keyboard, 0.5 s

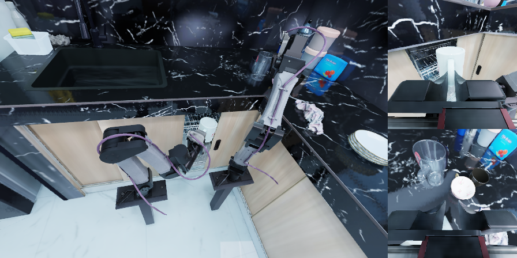R 427 319 701, 36 36 86, 93 -18 -32, 34. L 110 572 507, 44 -21 87, 89 1 -45, 13. Camera 416, 8 72 69, 99 -11 0

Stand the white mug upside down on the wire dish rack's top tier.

L> d6 r1 w24 i1 q3 x13
